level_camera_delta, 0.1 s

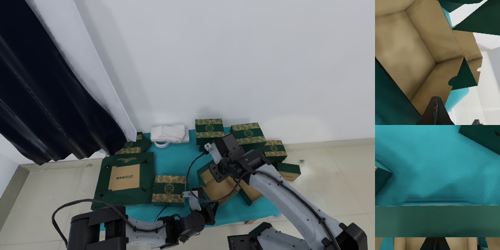R 95 670 308, -26 90 36, 82 1 57, 0. L 92 762 200, 71 38 60, 58 -80 -18, 0. Camera 833, -2 78 62, 100 3 0

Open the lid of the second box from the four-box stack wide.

R497492503501501501500 L498508500499500505500
